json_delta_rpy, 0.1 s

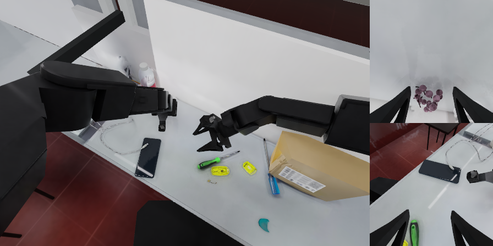R 432 -24 153, -14 76 -63, 98 18 -1, 58. L 637 104 19, 30 -2 -95, 5 100 0, 60. Base. Camera 217 26 655, 49 -1 -87, -1 -100 1

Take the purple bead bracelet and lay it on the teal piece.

{"left": {"position": {"x": 2.6, "y": -1.1, "z": -0.8}}}
